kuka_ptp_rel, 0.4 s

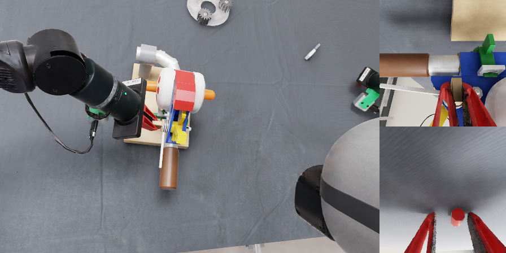R joints 13 121 -107 -43 -46 -108, 526 -601 18, 44 -29 -85, 54 84 0, 28. L joints -28 130 -55 -5 51 -148, 340 124 169, -9 -62 -78, 99 -15 0, 9. Camera 153 198 700, 31 -25 -92, -10 -97 24

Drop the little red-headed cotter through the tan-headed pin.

R: PTP_REL {A1 -0.23, A2 0.57, A3 -1.28, A4 0.33, A5 0.64, A6 -0.55}
R: GRIP(29.0)
L: PTP_REL {A1 -0.03, A2 0.07, A3 -0.17, A4 -0.11, A5 0.02, A6 0.13}
L: GRIP(0.0)
